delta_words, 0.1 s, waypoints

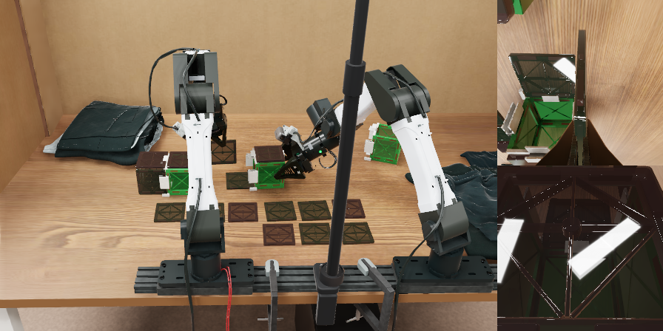R 76 821 1251, -84 53 -6, -8 -1 100, 77. L -71 760 1285, 33 94 2, -8 0 100, 6. Camera 862, 0 54 84, 100 0 0

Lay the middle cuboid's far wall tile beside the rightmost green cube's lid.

R ccw 1 close 11 L right 4 up 3 near 1 tipaway 0 close 6
